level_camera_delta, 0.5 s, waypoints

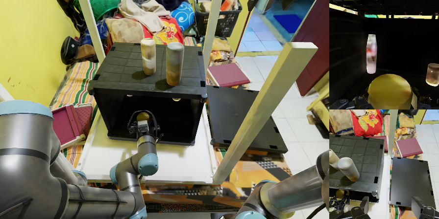R 230 156 417, 0 89 45, 100 -2 2, 73. L -99 723 503, -15 35 92, 98 -3 17, 65. Camera 907, 1 79 62, 100 -1 0

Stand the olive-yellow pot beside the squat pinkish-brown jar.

R500500500500500500500 L601559687474522500460
